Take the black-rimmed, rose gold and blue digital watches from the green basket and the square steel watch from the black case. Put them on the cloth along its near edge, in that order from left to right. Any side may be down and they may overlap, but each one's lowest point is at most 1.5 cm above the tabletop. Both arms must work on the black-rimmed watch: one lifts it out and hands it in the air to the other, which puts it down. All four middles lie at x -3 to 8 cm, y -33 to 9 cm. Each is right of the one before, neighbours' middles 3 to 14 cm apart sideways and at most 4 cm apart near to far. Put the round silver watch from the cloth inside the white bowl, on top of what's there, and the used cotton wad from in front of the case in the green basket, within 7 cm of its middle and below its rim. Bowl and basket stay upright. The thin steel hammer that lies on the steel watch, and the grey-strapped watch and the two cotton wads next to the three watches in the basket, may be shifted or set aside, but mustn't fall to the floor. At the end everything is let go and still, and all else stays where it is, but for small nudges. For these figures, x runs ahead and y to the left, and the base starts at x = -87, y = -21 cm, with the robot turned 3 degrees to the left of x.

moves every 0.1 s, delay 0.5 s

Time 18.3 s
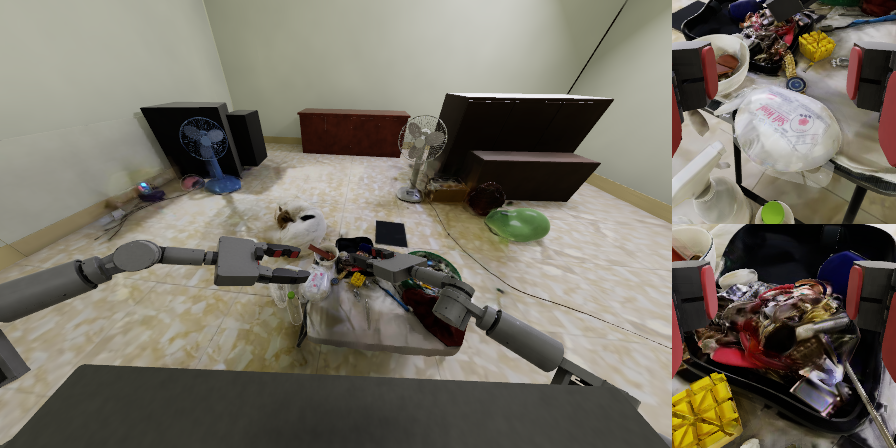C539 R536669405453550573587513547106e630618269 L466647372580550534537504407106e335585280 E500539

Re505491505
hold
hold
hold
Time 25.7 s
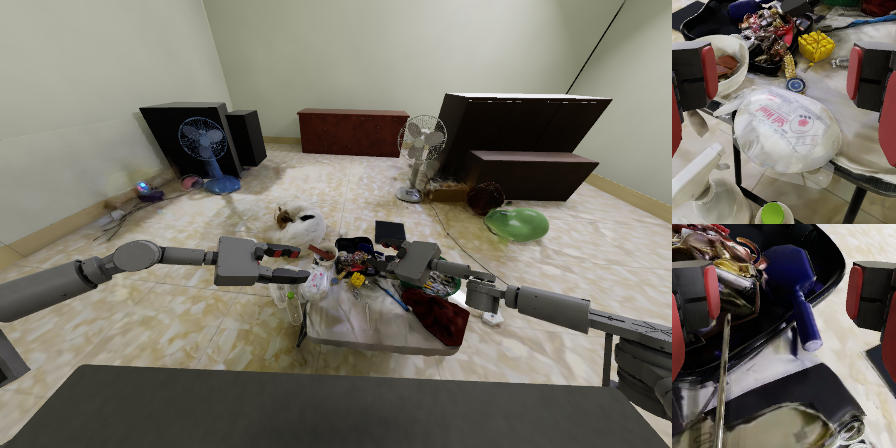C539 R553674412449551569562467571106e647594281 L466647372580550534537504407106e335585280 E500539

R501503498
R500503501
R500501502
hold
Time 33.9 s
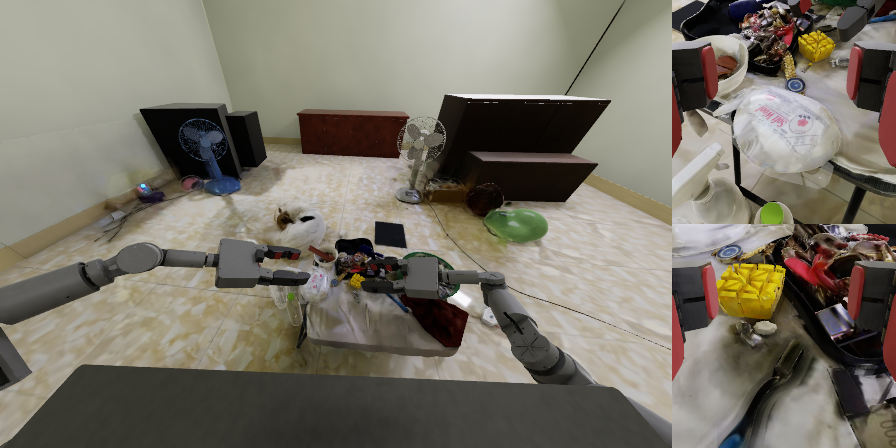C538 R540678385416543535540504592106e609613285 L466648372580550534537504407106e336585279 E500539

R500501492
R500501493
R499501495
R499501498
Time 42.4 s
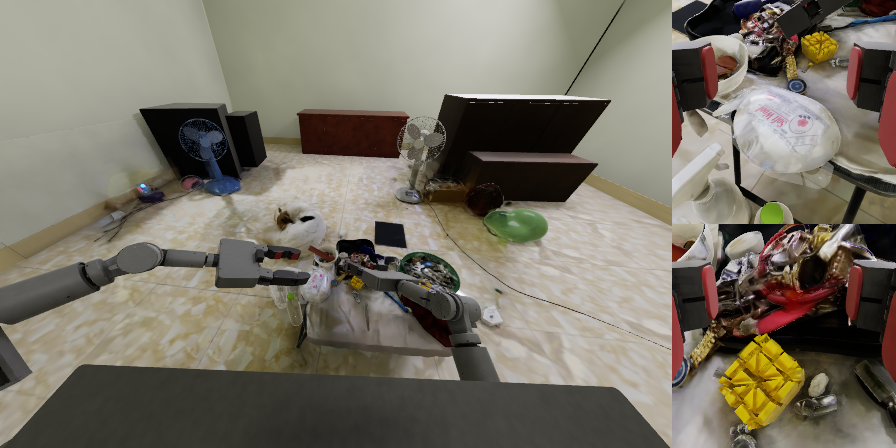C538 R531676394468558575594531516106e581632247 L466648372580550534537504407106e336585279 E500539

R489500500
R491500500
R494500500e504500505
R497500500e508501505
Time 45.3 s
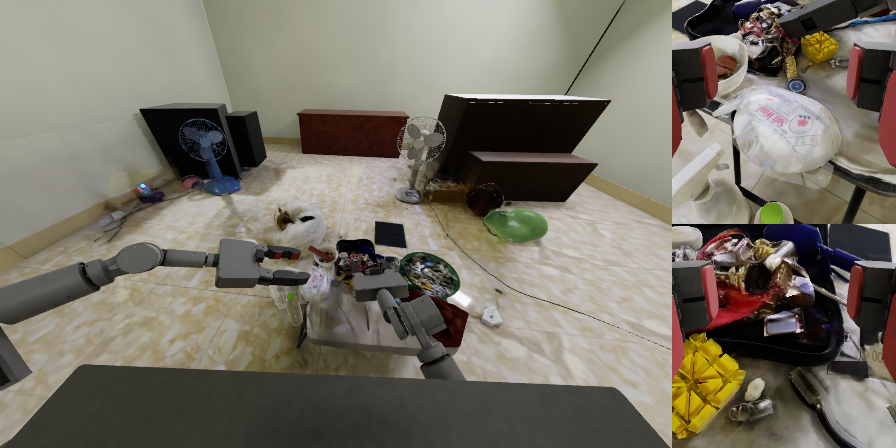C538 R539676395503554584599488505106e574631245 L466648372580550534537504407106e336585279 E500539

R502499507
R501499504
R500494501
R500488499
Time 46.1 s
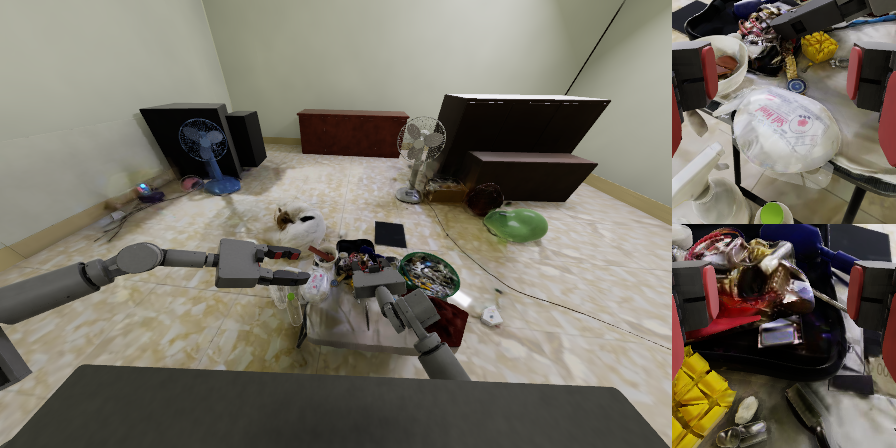C538 R541678399504554584599487504106e578631251 L466648372580550534537504407106e336585279 E500539

R500508496498499506500
R499508503
R499505503
hold
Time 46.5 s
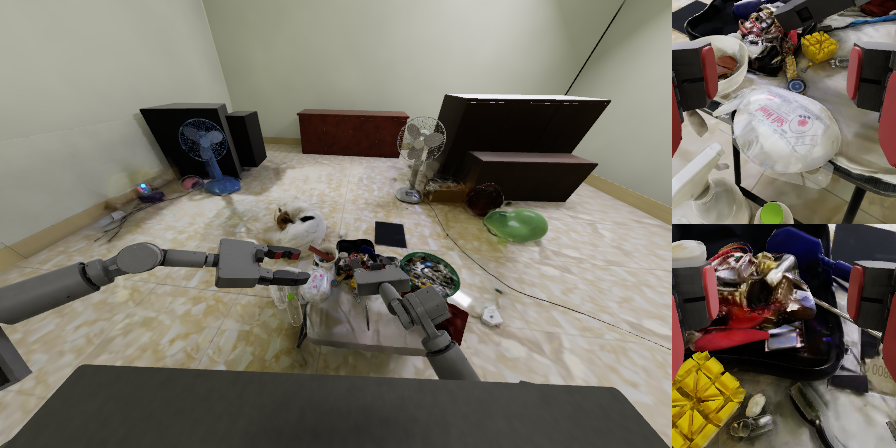C538 R540672397499556583600493506106e581631252 L466648372580550534537504407106e336585279 E500539

hold
hold
hold
R496498499500500502500
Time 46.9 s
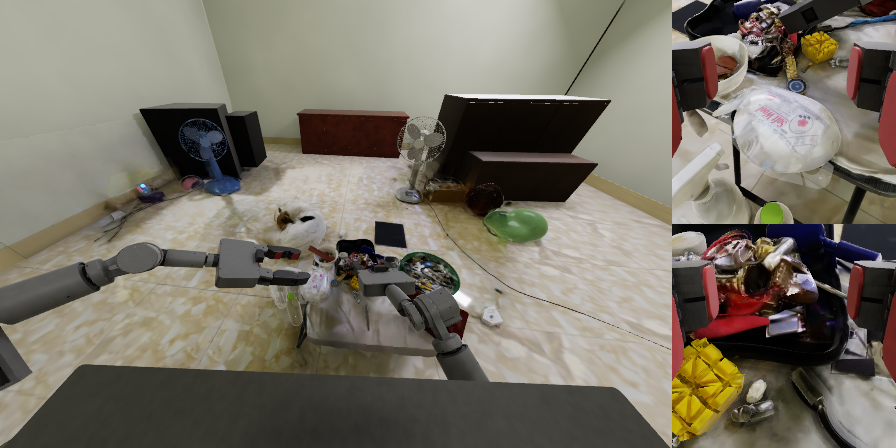C538 R541676395495558582600500506106e585633250 L466648372580550534537504407106e336585279 E500539

R491496497500500505500
R480493493501499511500
R472490490501498516500
R473492491501498516500
R476494492501499515500
R485503497500499508500e498500490
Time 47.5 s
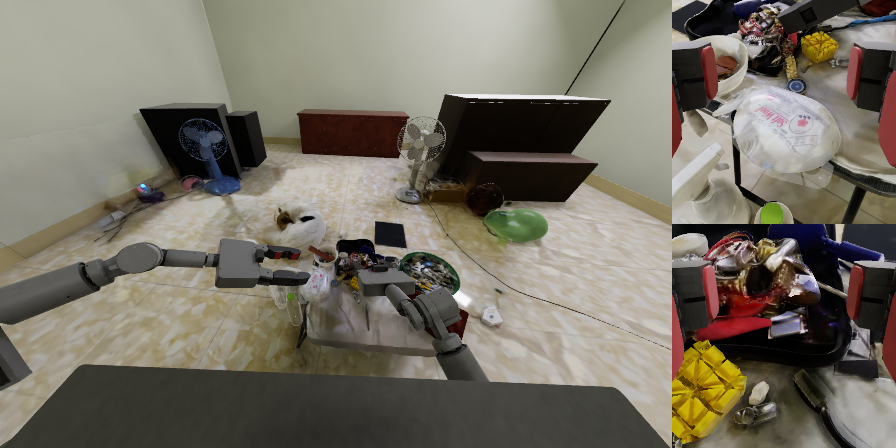C538 R540675396494557582600502506106e585633250 L466648372580550534537504407106e336585279 E500539

R493512502e494499496
R498512504
R500510502
R502505501
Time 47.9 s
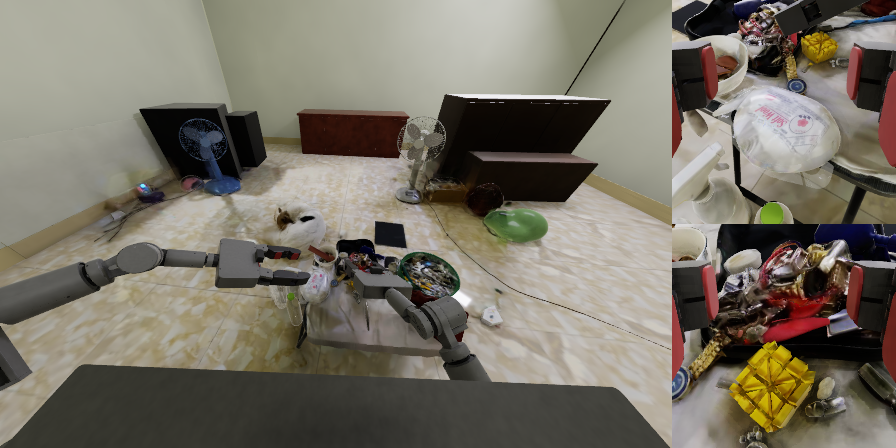C538 R528672392480553583597523509106e587634245 L466648372580550534537504407106e336585279 E500539

R503501500
R507500502500502500500
R510500504500504500500
R511500504500505500500
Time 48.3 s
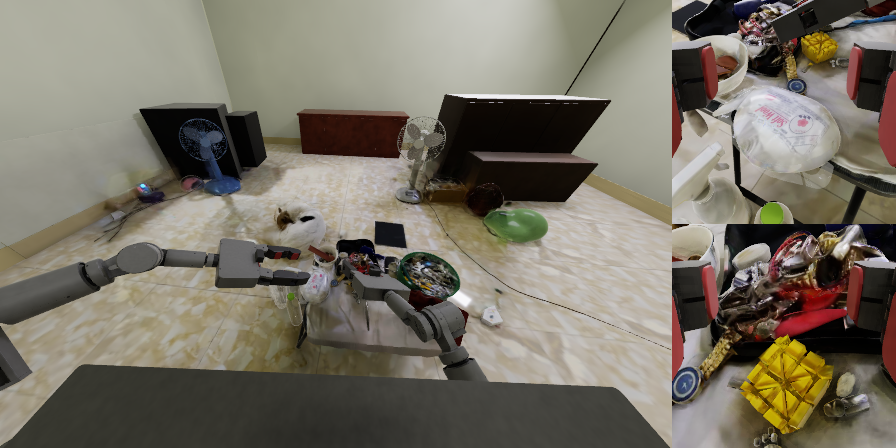C538 R527676393477552583596528509106e587634243 L466648372580550534537504407106e336585279 E500539

R511499504500505500500
R509499503500504500500
R507500502
R503500501
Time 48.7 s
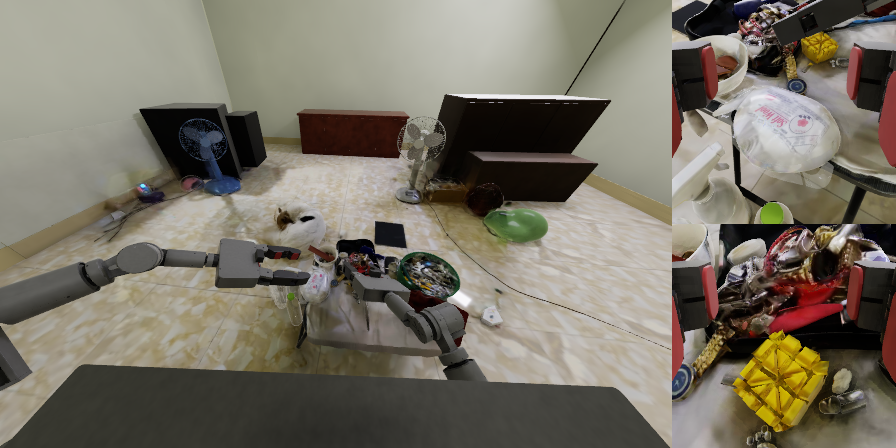C538 R528677393478552583596527508106e587634243 L466648372580550534537504407106e336585279 E500539

hold
R500495500
R499491499
R490491498
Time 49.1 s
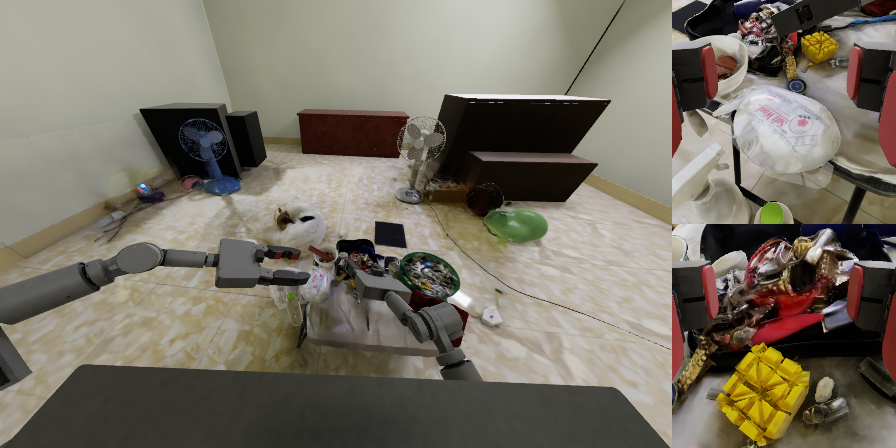C538 R532676395483551584596528502106e584634242 L466648372580550534537504407106e336585279 E500539

R482491497
R482495497
R482499497
R492503500
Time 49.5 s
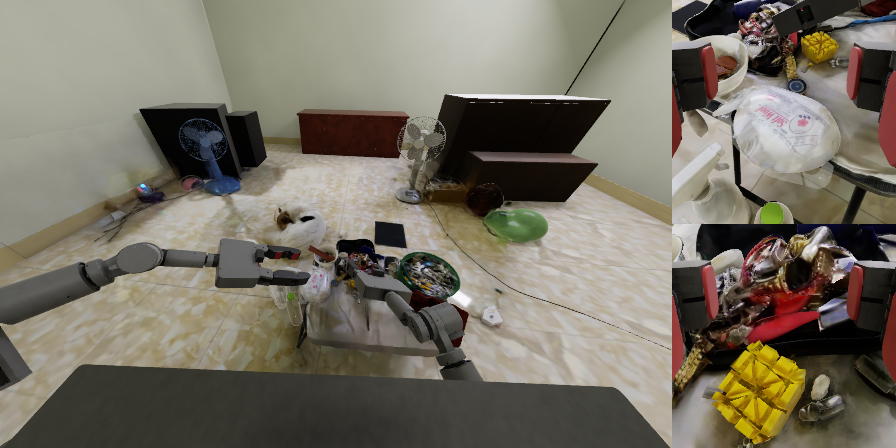C538 R533676395484552584596527501106e583633242 L466648372580550534537504407106e336585279 E500539

R500505502
R502503502e508501505
Re507501505
hold
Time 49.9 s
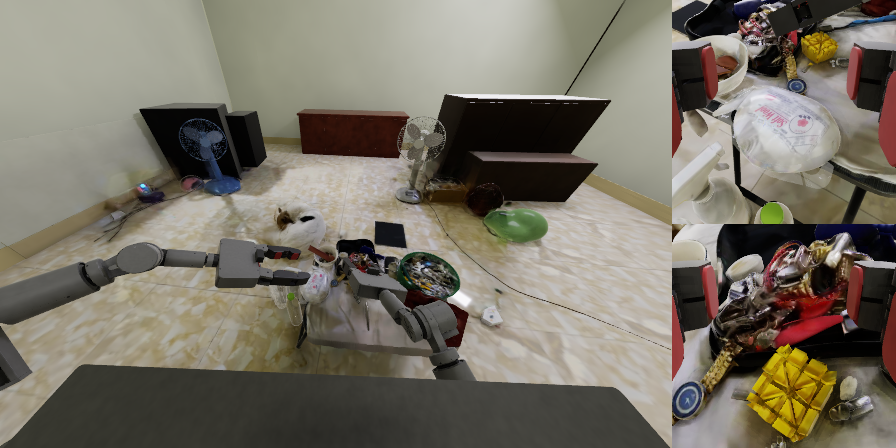C538 R527674394484552584596528501106e579632242 L466648372580550534537504407106e336585279 E500539

hold
hold
hold
R502503498500498500500
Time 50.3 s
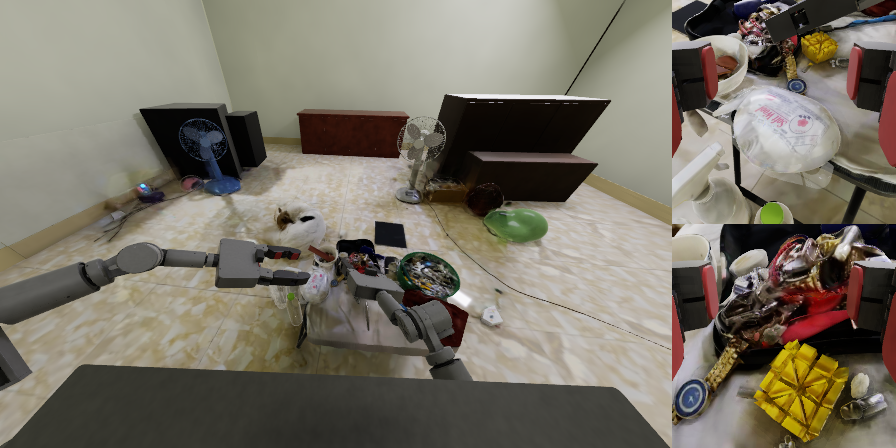C538 R526675394484552584596528501106e579632243 L466648372580550534537504407106e336585279 E500539

R503507495500495500500
R503508497500495500500
R500506498500497500500
R503503500
R505501501500502500500
R507500503500505501500
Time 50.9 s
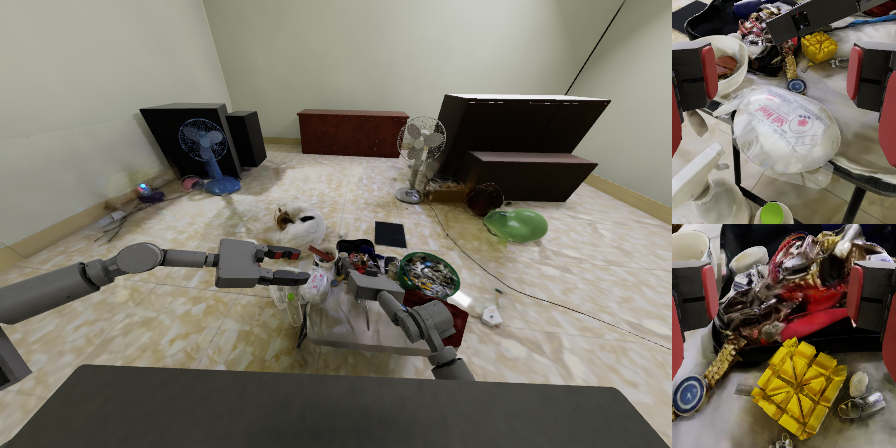C538 R525676394482552584596528504106e581633243 L466648372580550534537504407106e336585279 E500539

R509500504500507501500
R509500504500507500500
R510500505500507500500
R508500504500505500500
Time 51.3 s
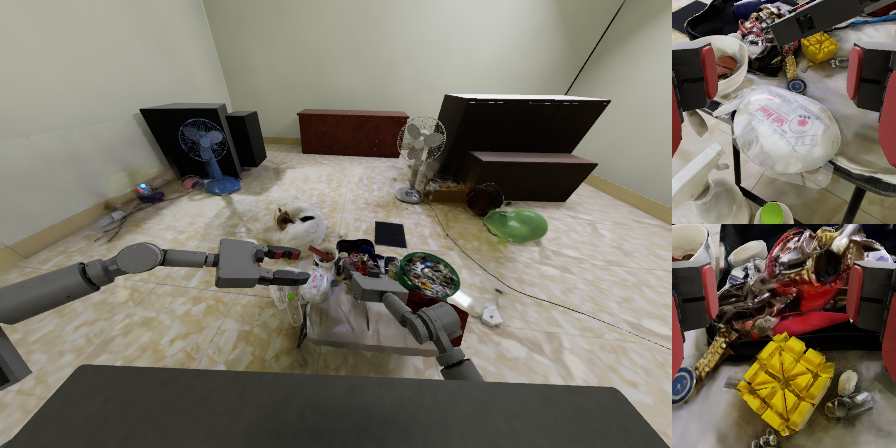C538 R527677394479551583596527507106e586634243 L466648372580550534537504407106e336585279 E500539

R506499502e502500504
R504500500e505501504
R503501500
hold
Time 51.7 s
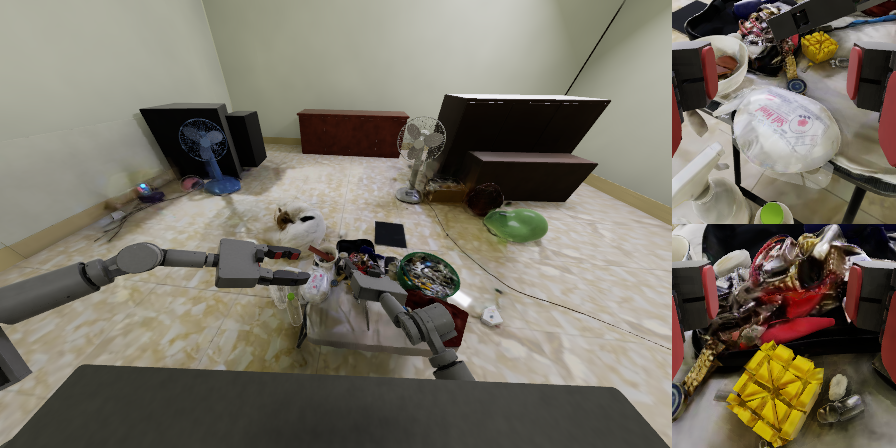C538 R530677395487551585596528499106e581633242 L466648372580550534537504407106e336585279 E500539

hold
R500491497501498500500
R500483494502496500500
R501489490504498500500
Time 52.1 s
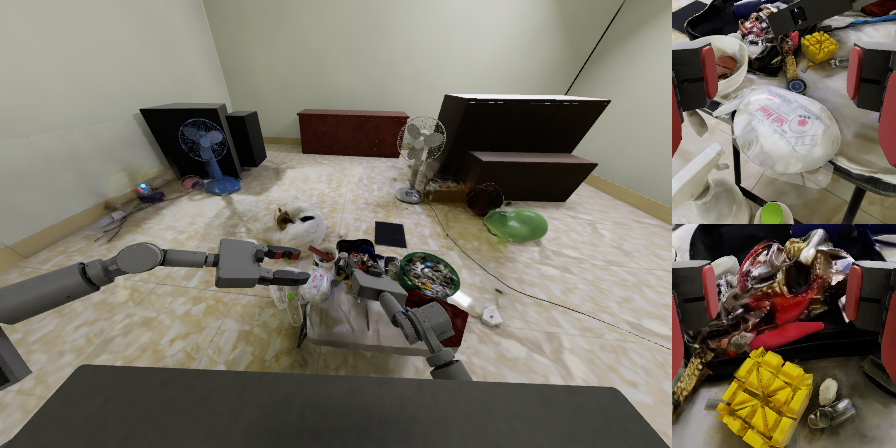C538 R532677396489551585596528495106e580633242 L466648372580550534537504407106e336585279 E500539

R500498486506500500500
R499507488504501500500
R500510494503501500500
R499508500
R499505503
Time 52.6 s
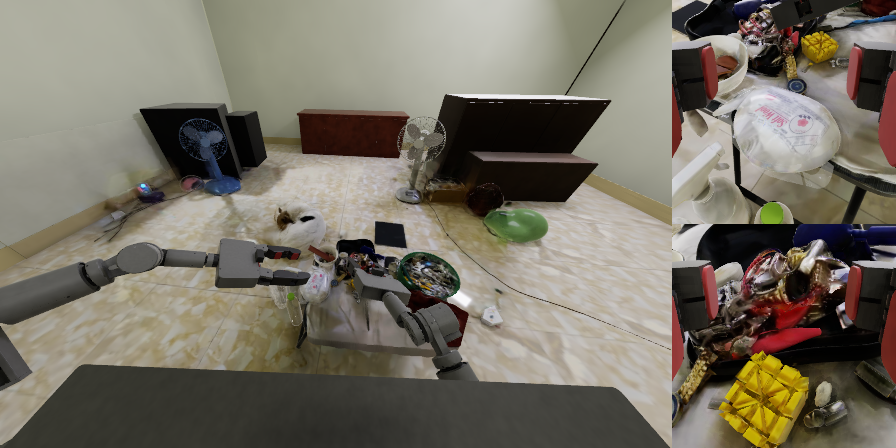C538 R533673395487549586596528498106e582634240 L466648372580550534537504407106e336585279 E500539

R499503504
R499502505
R498501504
R498500504
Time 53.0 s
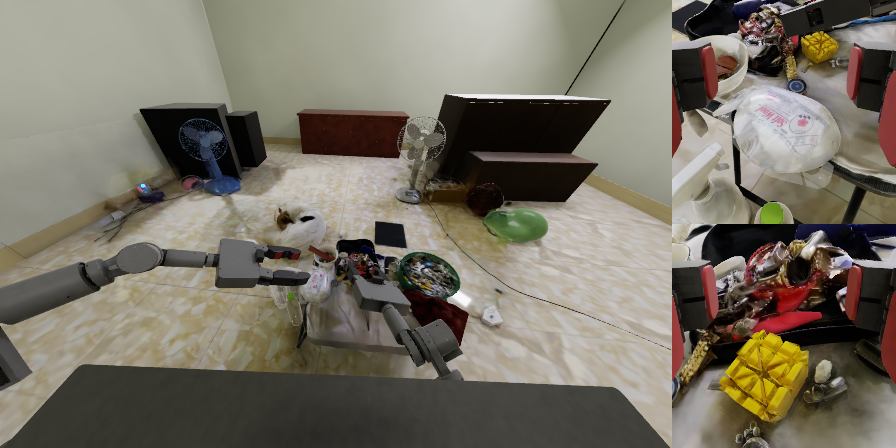C538 R532676391488544589596528499106e582634233 L466648372580550534537504407106e336585279 E500539

R499499503e504500507
Re505501505
hold
hold
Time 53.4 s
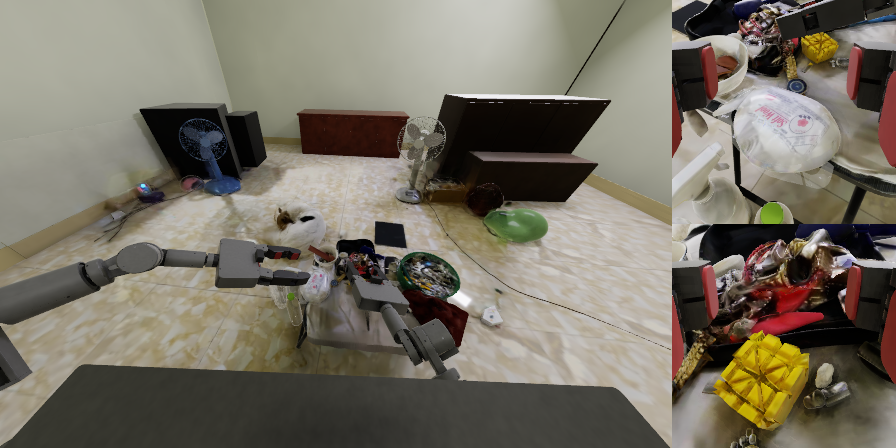C538 R532677392488543589596527500106e582634234 L466648372580550534537504407106e336585279 E500539

hold
R501499494500496498500
R502498488500492496500
R504501488500491497500
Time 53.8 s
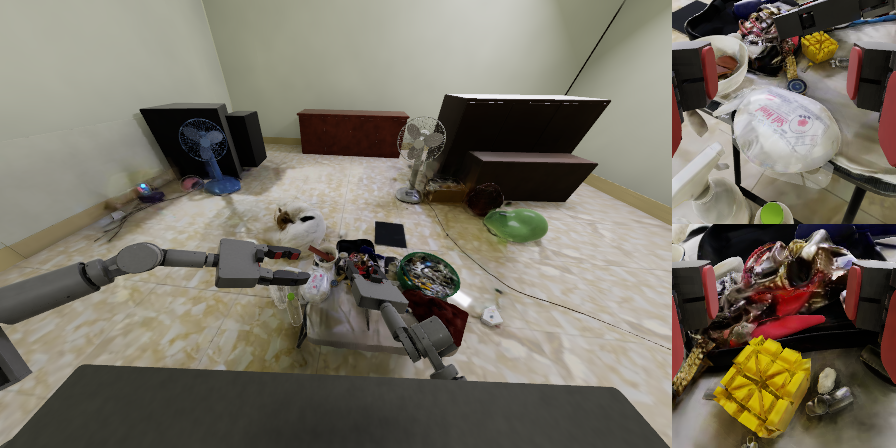C538 R532678393488544589596528499106e583634236 L466648372580550534537504407106e336585279 E500539

R503503489500491499500
R502504493500492500500
R501504497500494500500
R501504501
R500503504
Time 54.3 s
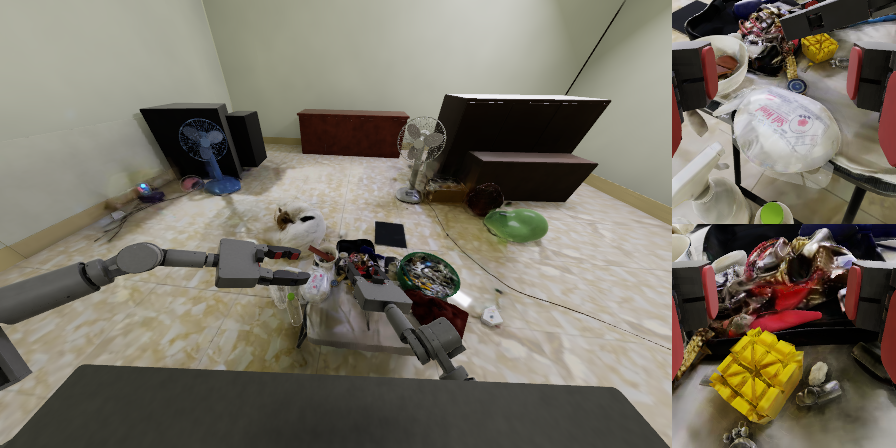C538 R533677391483544588597525506106e590635236 L466648372580550534537504407106e336585279 E500539

R498502505e493499502
R497500506e492499502
R498500503
hold
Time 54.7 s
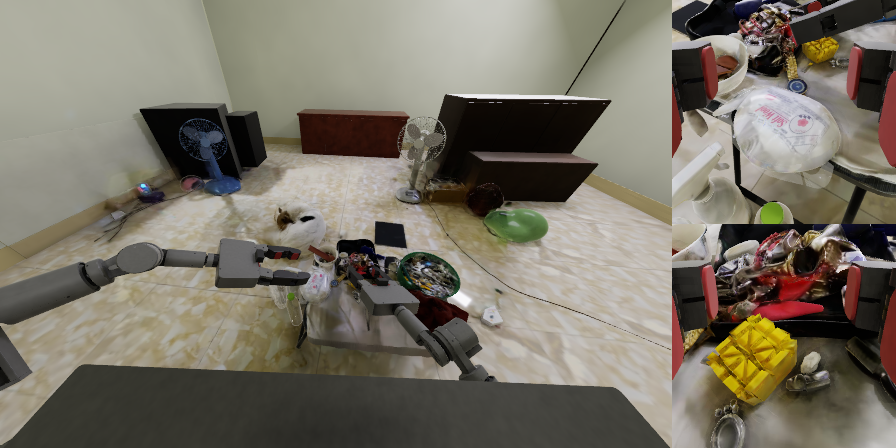C538 R533678389474544586596524516106e603636238 L466648372580550534537504407106e336585279 E500539

hold
hold
R499498501
R499496502
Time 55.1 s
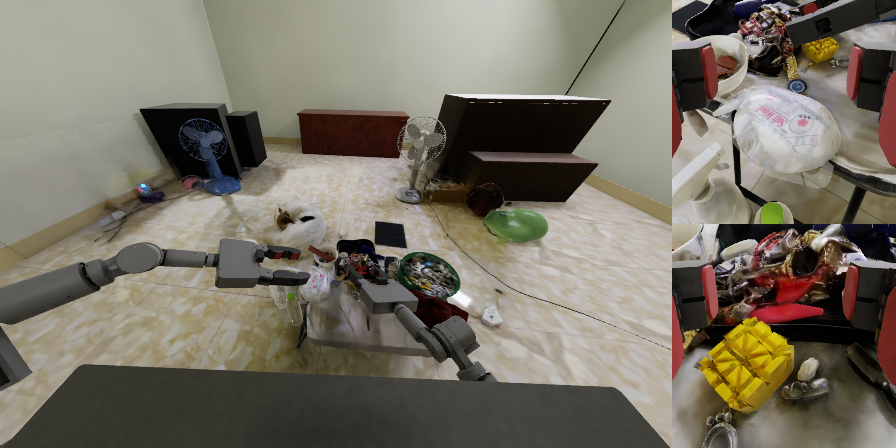C538 R533679391474544586596524517106e602636239 L466648372580550534537504407106e336585279 E500539

R499495503
R499495504
R498495504
R498493505
R498493506
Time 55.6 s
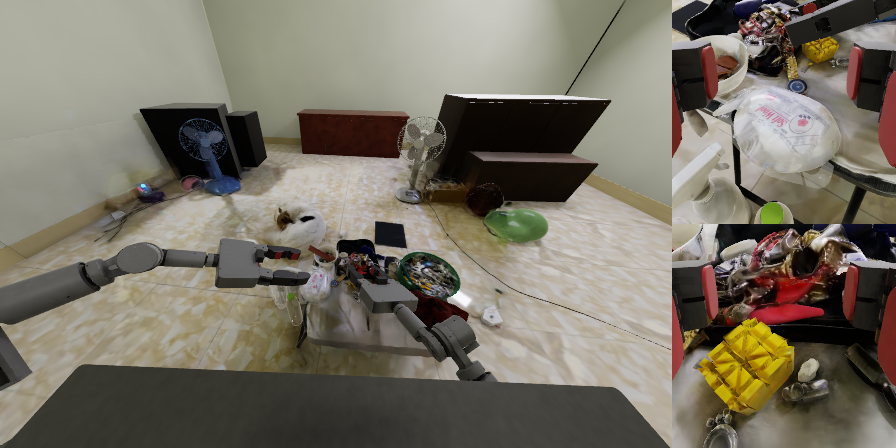C538 R533679391474544586596524516106e602636239 L466648372580550534537504407106e336585279 E500539

R498494506
R497494506
R497495506
R497495507
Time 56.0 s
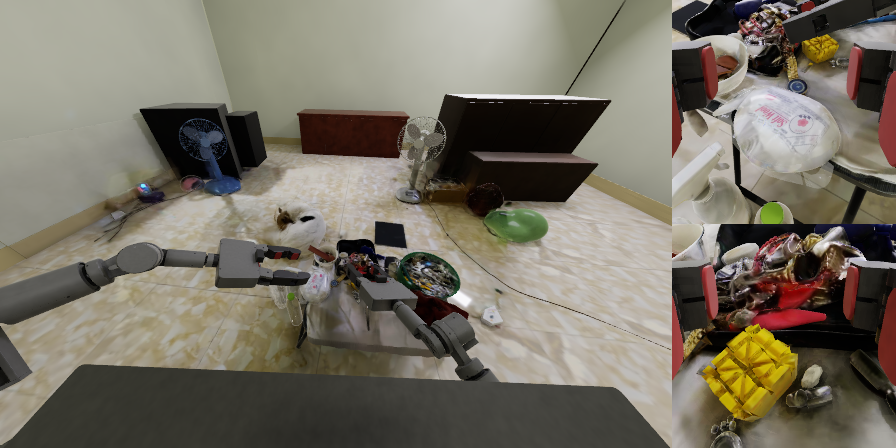C538 R532678392474544586596524516106e601636241 L466648372580550534537504407106e336585279 E500539

R497496508
R498497505
R499498501e495499498
R500499500e495500497
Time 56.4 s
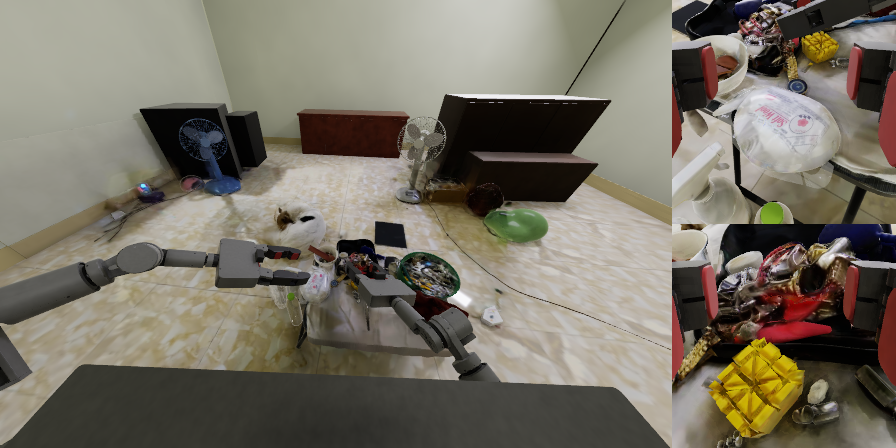C538 R531676394474544586596524516106e600636243 L466648372580550534537504407106e336585279 E500539

hold
hold
hold
hold
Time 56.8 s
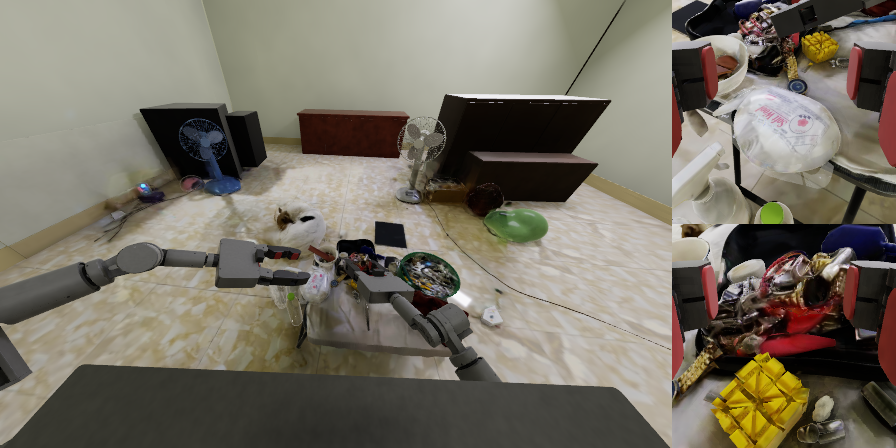C538 R530674396474544586596524516106e599635246 L466648372580550534537504407106e336585279 E500539

R504500496497501501500
R507501491494501501500
R505506492494501500500
R503510496495501499500
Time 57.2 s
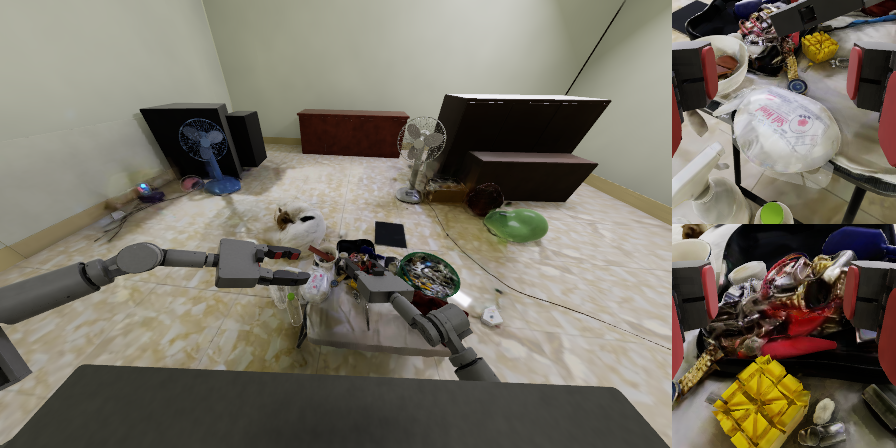C538 R530674397474544586596524516106e598635245 L466648372580550534537504407106e336585279 E500539

R501510499497500499500
R500509501
R498505501
R496501502e492499498
R493500501e492499499
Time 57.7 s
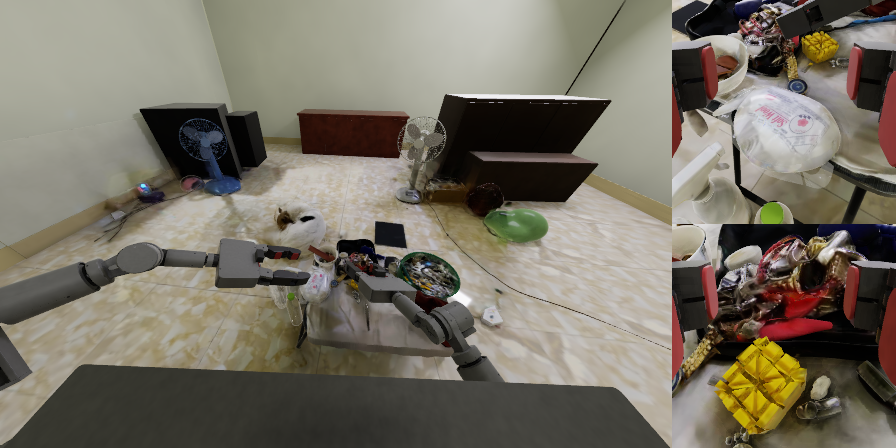C538 R531676393475550583596526513106e598635246 L466648372580550534537504407106e336585279 E500539

R491501501500499501500
R489500501500497501500
R488500501
R489500501499498500500e493498502
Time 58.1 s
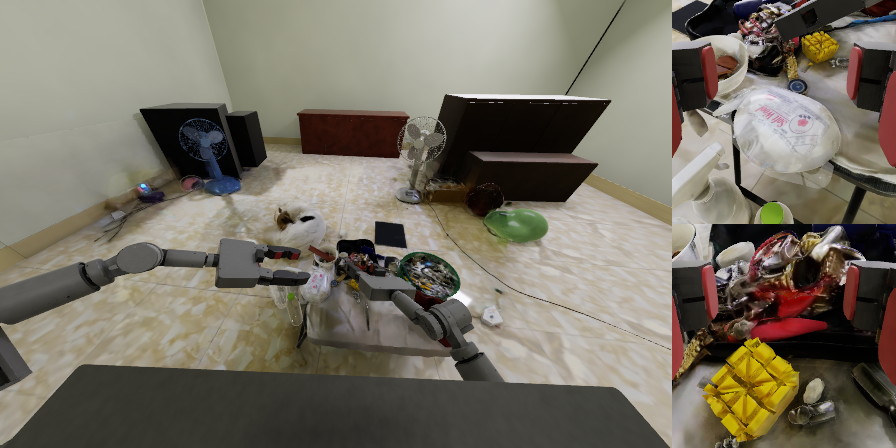C538 R532678395475551582596525513106e598635247 L466648372580550534537504407106e336585279 E500539

R490501500
R493501499
R495501500
R498495500
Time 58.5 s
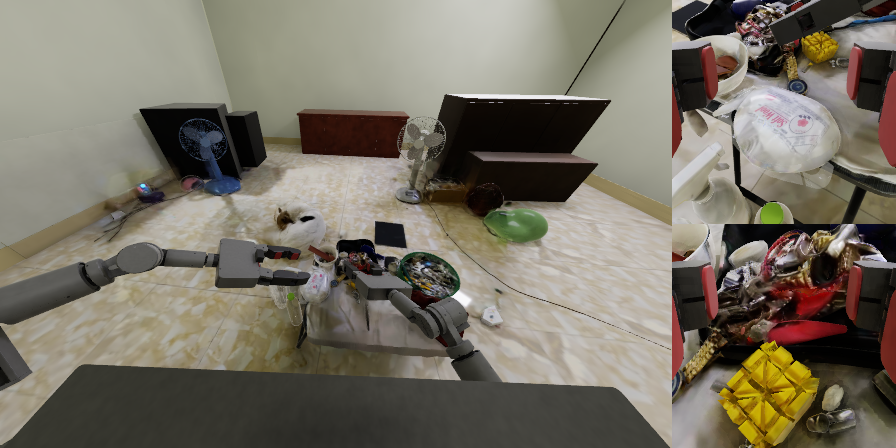C538 R528677396473550582595525516106e596635248 L466648372580550534537504407106e336585279 E500539

R499489499
R510488499501497497500
R520487500502495492500
R531493501504494487500e519500501
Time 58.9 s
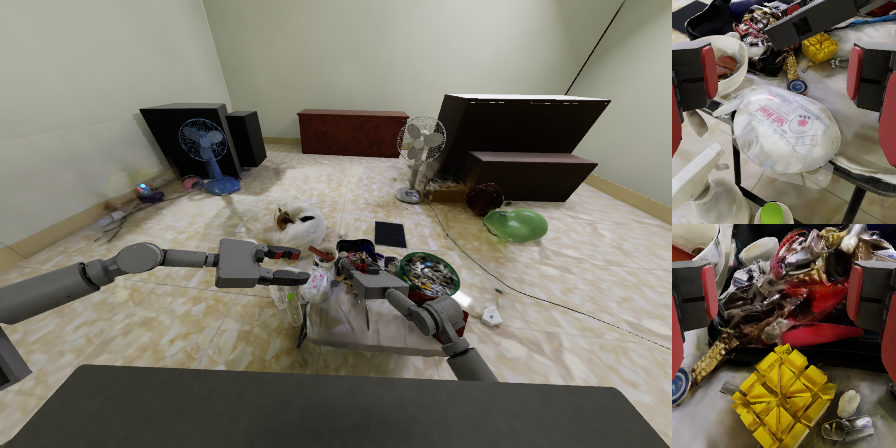C538 R525678396472551581595525517106e594634249 L466648372580550534537504407106e336585279 E500539

R539498502505493484500e523500498
R532503502503494487500
R520502503502496492500
R509504505501498496500
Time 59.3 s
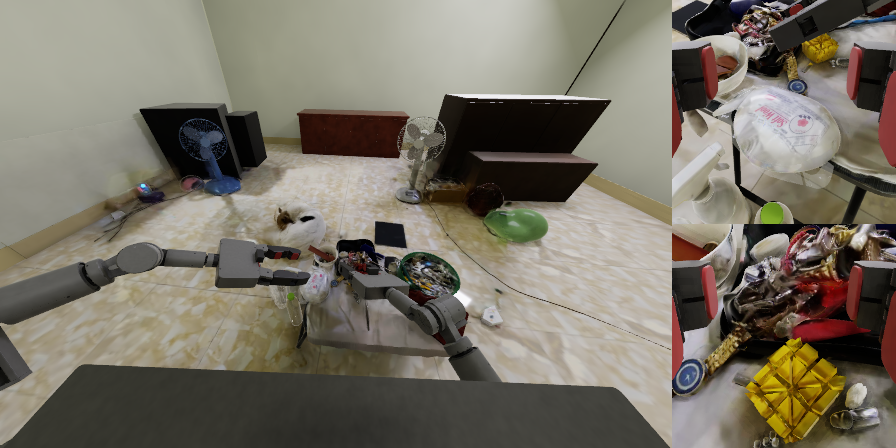C538 R525676394471552580595522520106e596634250 L466648372580550534537504407106e336585279 E500539

R501506506
R499504504
hold
hold
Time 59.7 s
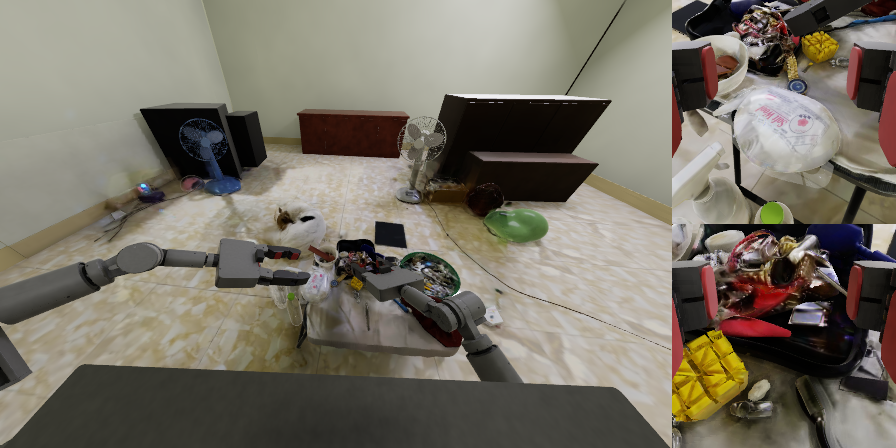C538 R539675395475554580596503528106e604634251 L466648372580550534537504407106e336585279 E500539

hold
R501499498502503500460
R501499496503507501460
R502502493503510501496
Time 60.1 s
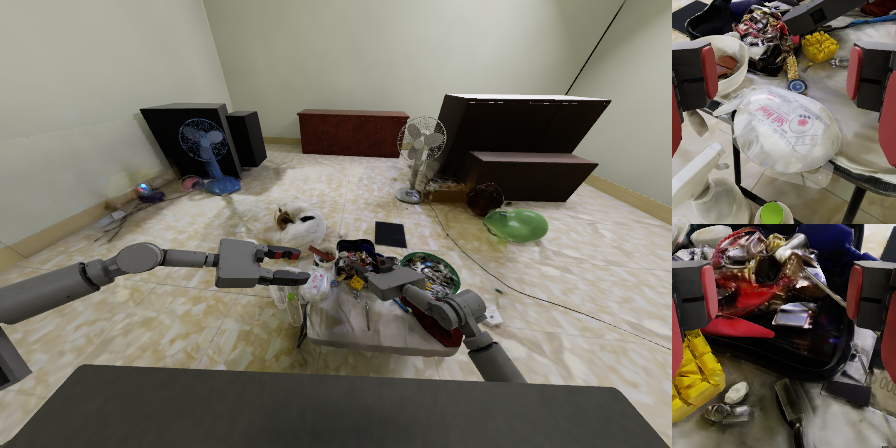C538 R541676397475554581596500529106e606634251 L466648372580550534537504407106e336585279 E500539

R505503492503511500482
R503504492503510501500
R504504494503509501515
R502507499502505500500
R500510503500501499506e490498496
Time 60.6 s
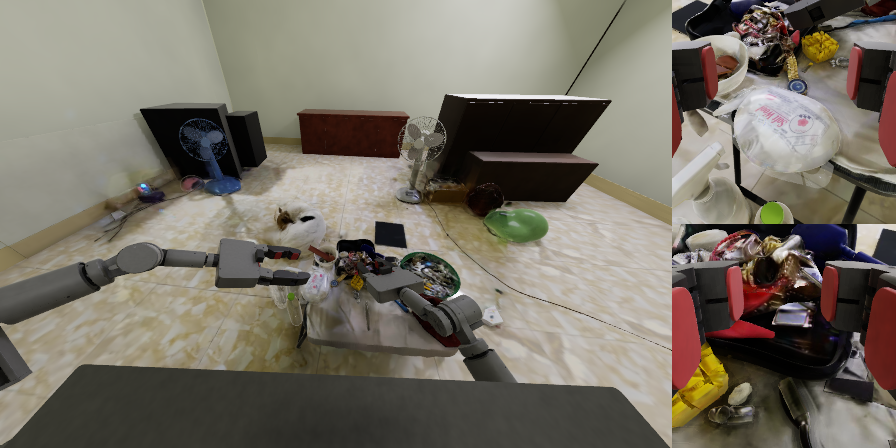C538 R541677396480551583597500523061e601635247 L466648372580550534537504407106e336585279 E500539

R499508507500500500513
R499507509
R499505511500500500511
R498504511500500500508
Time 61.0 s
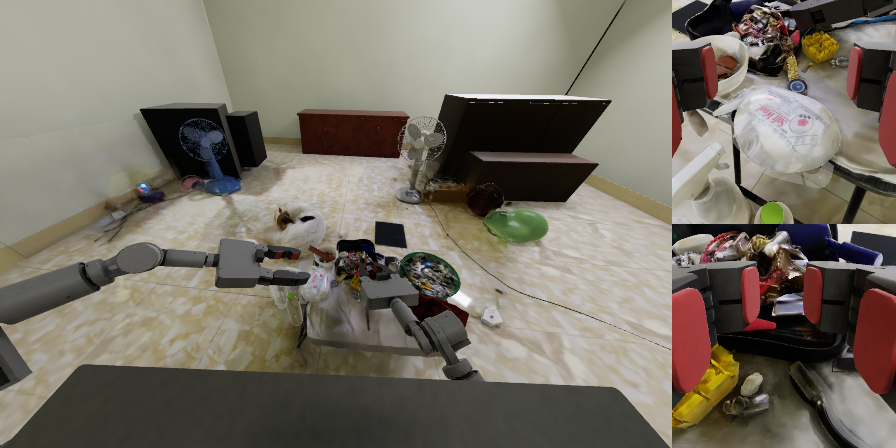C538 R541678393491547588599501510040e589635238 L466648372580550534537504407106e336585279 E500539

R499504510
R499503510500500500509
R499502505
hold
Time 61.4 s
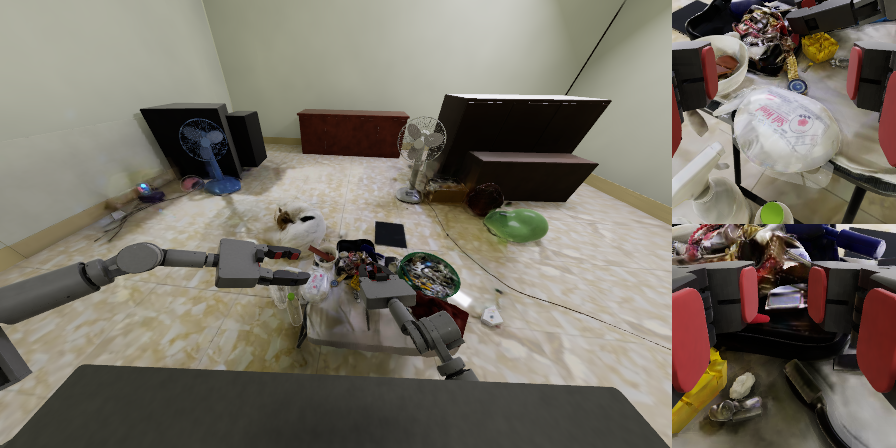C538 R542682397492547588600501509051e586635239 L466648372580550534537504407106e336585279 E500539

hold
hold
hold
hold
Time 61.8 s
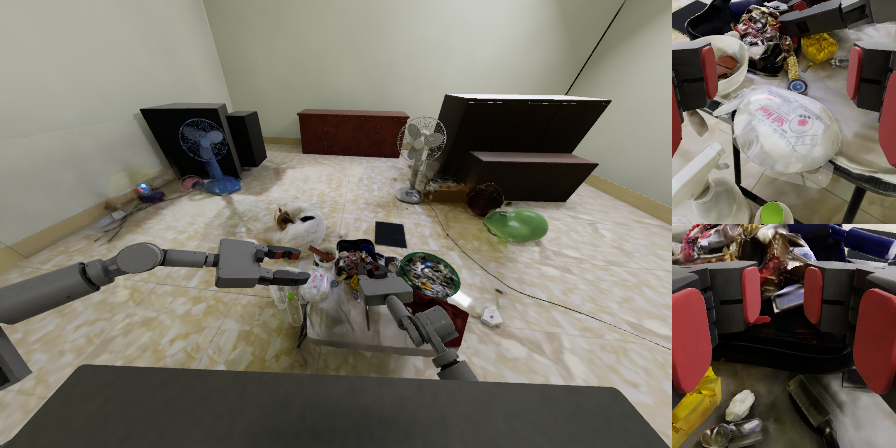C538 R541684400492547588600500510047e586634243 L466648372580550534537504407106e336585279 E500539

hold
R495493498499499504516
R489486495497498508516
R488486497496495511505
R489486501495493513500
R489493504495494511500
R489500506496495509514e515497516
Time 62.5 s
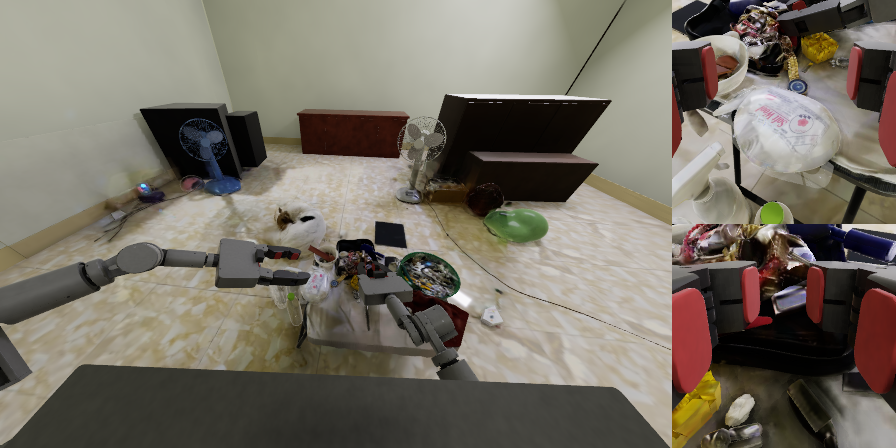C538 R541683400491548587600501510051e587634244 L466648372580550534537504407106e336585279 E500539

R492507505498497505500
R498510503500499501507
R498508499500500500511
R496502498
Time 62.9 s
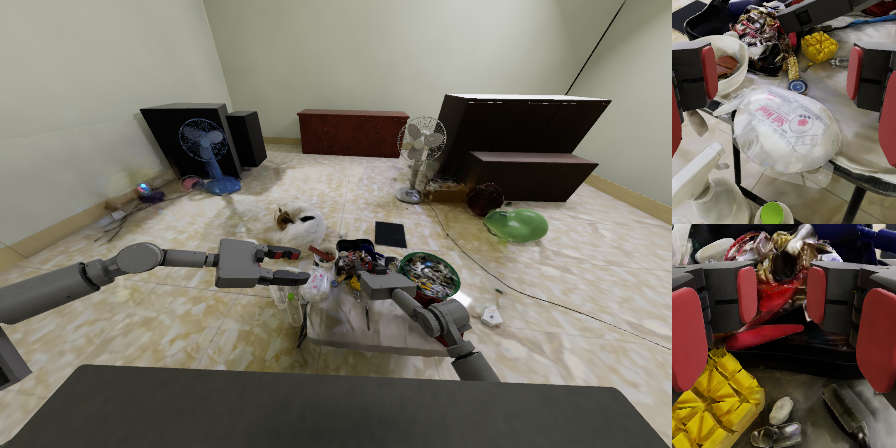C538 R536679400477550583597518516057e595635247 L466648372580550534537504407106e336585279 E500539

R494502496500501500509
R492501495500502500500
R494501495499501500508
R497500497
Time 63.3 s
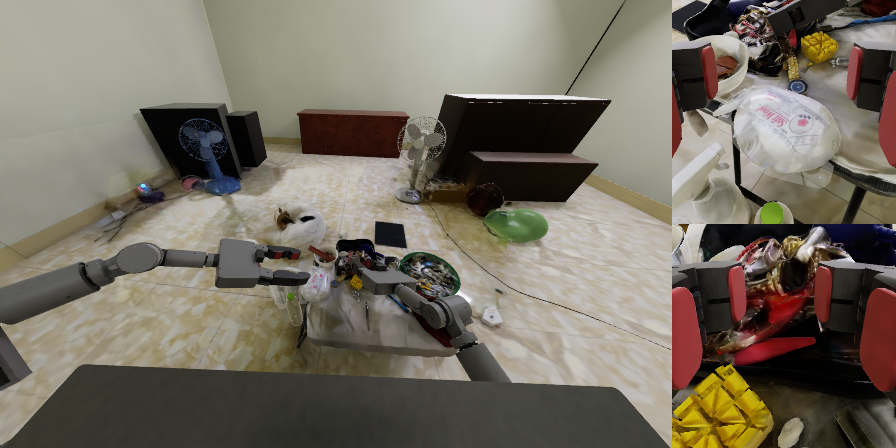C538 R533679402471550582595524519058e598634251 L466648372580550534537504407106e336585279 E500539

R500491497501500499500
R503483496503499497505e496501492
R507489496503498495500
R509498496502497495508
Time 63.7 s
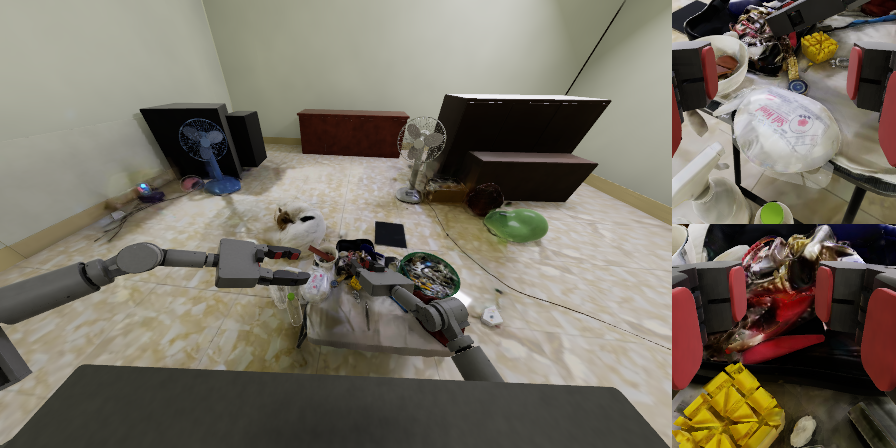C538 R531680401472549582595524518062e596634249 L466648372580550534537504407106e336585279 E500539

R517500494504495491508
R526501493506494487500
R523503494505495489512
R517504497504496492500
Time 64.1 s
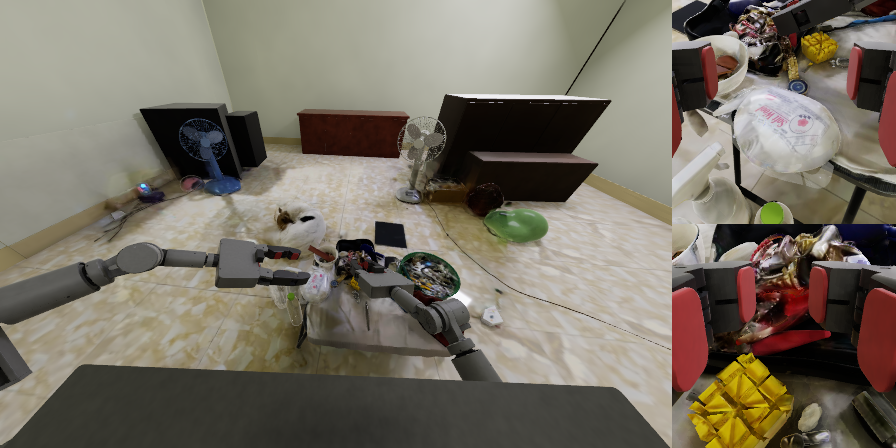C538 R531677399472549582596521520055e595635247 L466648372580550534537504407106e336585279 E500539

R508507500502497496500
R501509503501499499512e497500498
R499505502e492500497
R498501500
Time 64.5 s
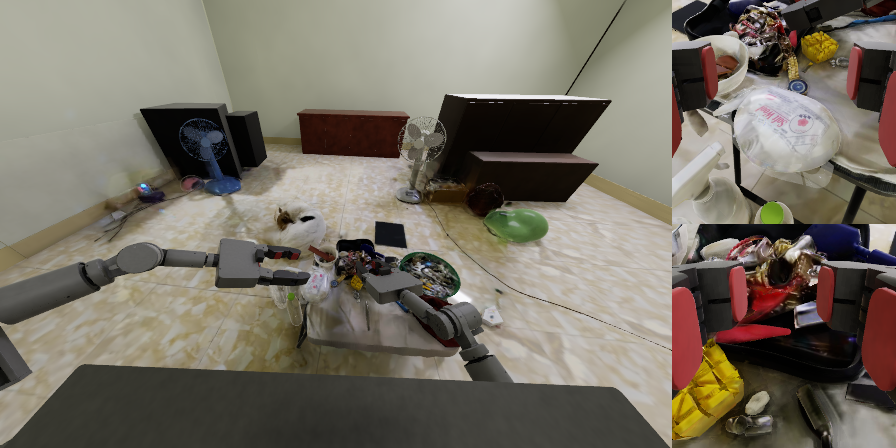C538 R539677397474548584596506526066e602635245 L466648372580550534537504407106e336585279 E500539

R500500500500500500516
hold
hold
R500499500500500500513
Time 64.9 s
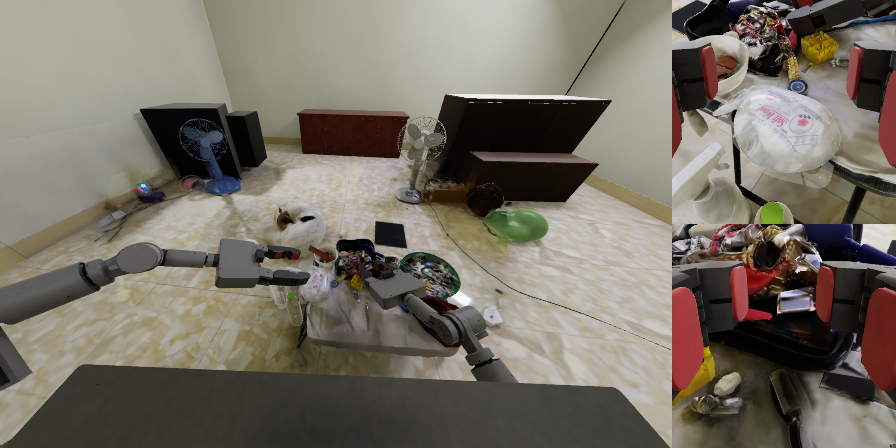C538 R542680397473547584595500530055e606635244 L466648372580550534537504407106e336585279 E500539

hold
R500500500500500500507
R500500500500500500510
hold
